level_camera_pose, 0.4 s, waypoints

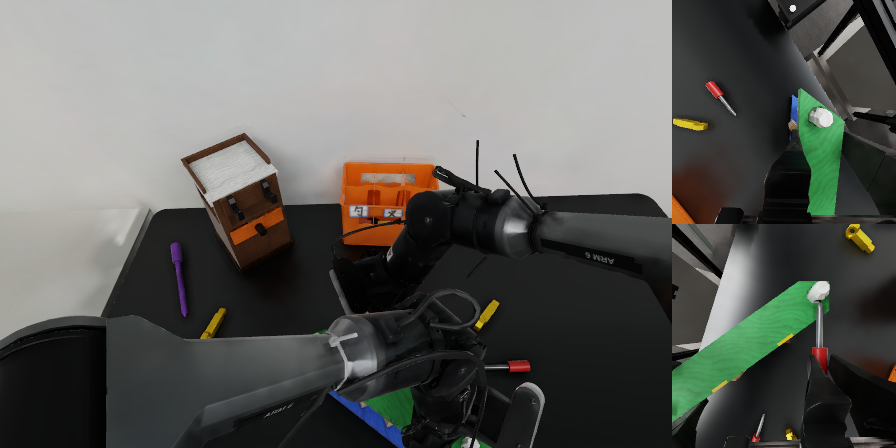R 29 502 242, -33 94 -11, -32 -1 95, 16. L 114 510 93, 18 97 -14, -60 0 -80, 51. Camera 628, -3 76 65, 100 4 0
R507626311467594489468499595016 L529627273518597486440500420051

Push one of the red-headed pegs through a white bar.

R507626310468594489468500595010 L529628273518597486440500420046
